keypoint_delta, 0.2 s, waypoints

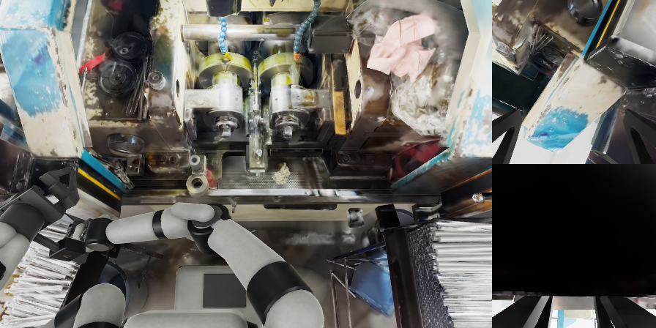R -492 1000 119, -62 77 14, -22 0 -98, 33. L -352 609 172, -1 63 77, -84 41 -35, 89. Camera 1080, 0 94 33, 100 0 0

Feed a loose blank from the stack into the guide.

R499501496501499504500499492
